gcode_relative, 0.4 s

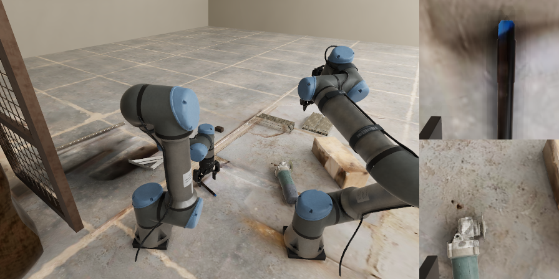R 372 -365 428, 48 -1 -88, -1 -100 1, 88. L 302 109 42, -1 0 -100, 66 -75 0, 87. Camera -706 17 900, 86 6 -51, 8 -100 0

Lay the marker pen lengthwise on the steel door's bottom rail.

T2 G91 G1 X0.5 Y0.2 Z-4.9 A0.1 B-0.1 C0.4 S67.6
